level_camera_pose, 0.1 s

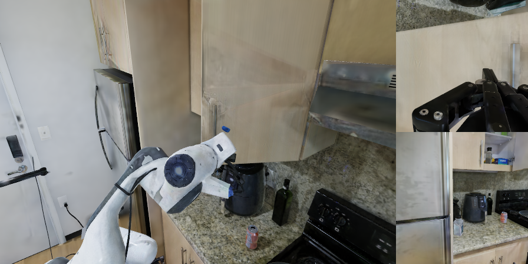R 87 367 673, 37 35 86, -92 -1 40, 0. Camera 1048, 0 40 92, 100 0 0
R522592418537535586408499540000

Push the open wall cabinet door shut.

R529593426536538585408500539000
